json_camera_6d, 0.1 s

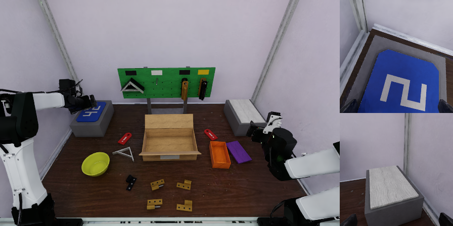R 419 55 714, 26 -55 80, 97 18 -19, 94. L -464 -42 895, -3 5 100, 95 -32 4, 94. Camera 664, 0 -77 -63
{"right": {"position": [0.419, 0.055, 0.714], "rotation": [0.038, -0.817, -0.575, 0.965, 0.180, -0.191], "gripper": 0.094}, "left": {"position": [-0.464, -0.042, 0.895], "rotation": [-0.321, -0.946, 0.035, 0.947, -0.319, 0.041], "gripper": 0.094}}

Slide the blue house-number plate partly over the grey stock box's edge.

{"right": {"position": [0.419, 0.055, 0.714], "rotation": [0.038, -0.817, -0.575, 0.965, 0.180, -0.191], "gripper": 0.094}, "left": {"position": [-0.467, -0.047, 0.898], "rotation": [-0.350, -0.935, 0.057, 0.937, -0.348, 0.031], "gripper": 0.094}}
